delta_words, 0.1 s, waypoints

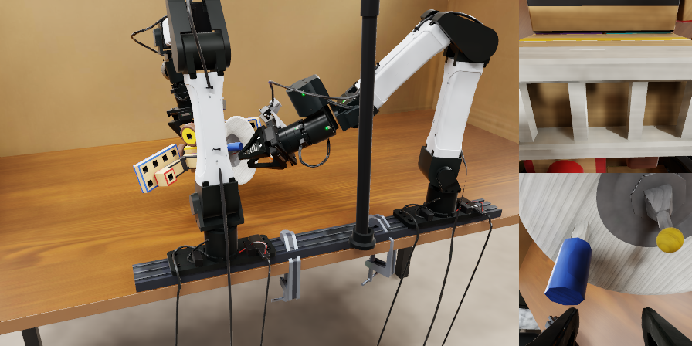R -26 370 919, -87 48 13, 46 68 57, 39. L -138 362 1012, 24 97 -10, 83 -26 -50, 63. Camera 517, 0 40 92, 100 1 0

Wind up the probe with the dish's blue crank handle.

R right 6 up 11 near 1 tipnear 1 tipleft 2 open 1 L left 13 down 9 away 6 tipnear 1 ccw 2 tipleft 4 close 40
